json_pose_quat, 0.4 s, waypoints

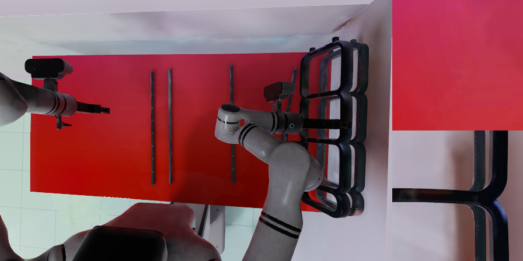R 328 -499 199, 0 -96 -26, 0 -26 96, 14. L 355 221 180, 0 0 -100, 0 -100 0, 64. Camera 301 -181 858, 0 12 -99, 3 -99 -12
{"right": {"position": [0.328, -0.499, 0.199], "rotation": [0.606, 0.795, -0.001, 0.000], "gripper": 0.014}, "left": {"position": [0.355, 0.221, 0.180], "rotation": [0.002, -1.000, 0.000, 0.002], "gripper": 0.064}}

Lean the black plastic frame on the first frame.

{"right": {"position": [0.327, -0.515, 0.186], "rotation": [0.610, 0.793, 0.000, -0.001], "gripper": 0.000}, "left": {"position": [0.355, 0.220, 0.180], "rotation": [-0.001, -1.000, 0.006, 0.001]}}
